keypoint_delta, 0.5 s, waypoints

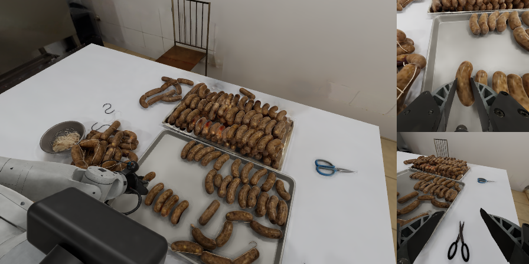R 356 602 32, 7 57 82, 100 -2 -7, 82. L -213 728 359, 28 83 49, 86 1 -51, 30. Camera 787, 0 77 64, 100 0 0

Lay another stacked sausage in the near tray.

L494531486513500490487501505
